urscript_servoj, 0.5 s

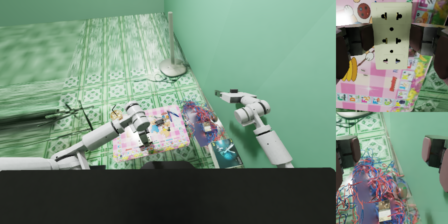R joints 109 -88 71 81 -9 -53 -157, 715 -426 203, 74 0 -68, -2 -100 -2, 101. L joints -102 -96 148 -83 -8 95 9, 398 164 48, 0 1 -100, -94 -35 0, 58. Torso joints 72. Base. Camera 64 -1 1019, 51 0 -86, -1 -100 0
servoj([1.9071, -1.5337, 1.2357, 1.4052, -0.1527, -0.9337, -2.7483]) # right
rq_move(0) # right
servoj([-1.7846, -1.6711, 2.5859, -1.4506, -0.1333, 1.6571, 0.1602]) # left
rq_move(110) # left
set_torso([0.072])
set_base([0.000, 0.000, 0.0000])

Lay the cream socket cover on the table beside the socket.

servoj([-1.7650, -1.6679, 2.5764, -1.4915, -0.1229, 1.6710, 0.1667]) # left
rq_move(112) # left
set_base([0.000, 0.000, -0.0004])
